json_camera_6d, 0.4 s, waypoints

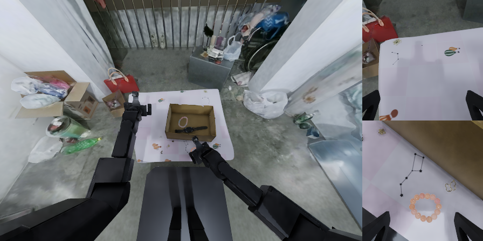R 89 180 613, -29 5 96, 83 -48 28, 74. L -252 -96 636, -10 -46 88, 99 5 14, 99. Base. Camera 688, 0 -50 -87
{"right": {"position": [0.089, 0.180, 0.613], "rotation": [-0.478, -0.873, -0.098, 0.830, -0.485, 0.276], "gripper": 0.074}, "left": {"position": [-0.252, -0.096, 0.636], "rotation": [0.105, -0.885, -0.454, 0.990, 0.048, 0.135], "gripper": 0.099}, "base": [0.000, 0.000, 0.000]}

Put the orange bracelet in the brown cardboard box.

{"right": {"position": [0.087, 0.199, 0.640], "rotation": [-0.460, -0.885, -0.073, 0.842, -0.461, 0.280], "gripper": 0.075}, "left": {"position": [-0.252, -0.096, 0.636], "rotation": [0.104, -0.886, -0.452, 0.990, 0.047, 0.135], "gripper": 0.099}, "base": [0.000, 0.000, 0.000]}
